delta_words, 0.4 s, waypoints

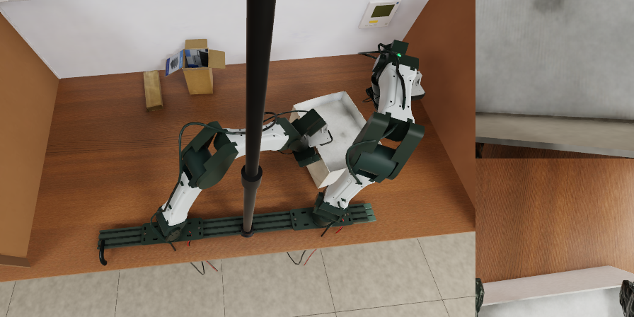R 465 666 508, 49 87 8, 16 0 -99, 93. L 229 790 447, 45 84 30, 30 17 -94, 93. Camera 890, -1 89 46, 100 2 0

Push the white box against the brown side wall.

R right 0 tipaway 0 open 1 L right 9 away 3 cw 1 open 1
